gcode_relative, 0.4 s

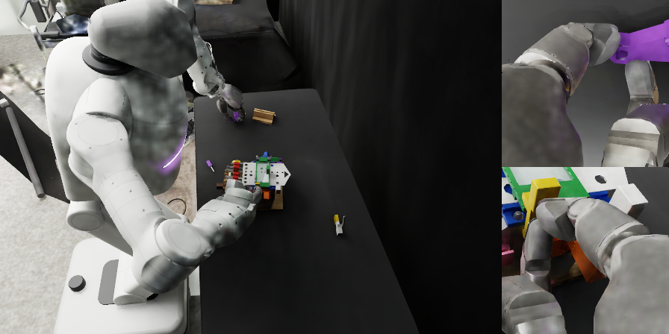R 371 -65 131, 47 88 -7, 44 -16 88, 0, tips -37 -91 189, -38 -94 189, -24 -78 97, -5 -82 91, 16 -87 80. L 337 428 22, 5 -3 -100, 100 8 5, 12, tips -42 84 193, -42 104 193, -25 77 99, -5 79 94, 14 83 85. Camera 259 -829 1058, 8 68 -73, 99 -12 0

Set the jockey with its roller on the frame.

T1 G91 G1 X-1.2 Y-7.4 Z2.7
T2 G91 G1 X0.4 Y-1.7 Z10.4 A-0.1 B-0.1 C0.1 S0.0
